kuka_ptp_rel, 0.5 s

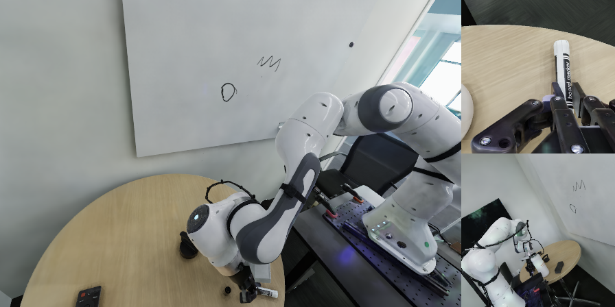R joints 43 70 36 -88 -24 110 31, 488 -89 28, -50 38 -78, 60 80 0, 16. Camera 793 7 655, -52 -66 -55, -84 49 21

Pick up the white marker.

PTP_REL {A1 -5.21, A2 -23.94, A3 -0.03, A4 -30.67, A5 -2.57, A6 32.85, A7 25.53}
GRIP(0.0)
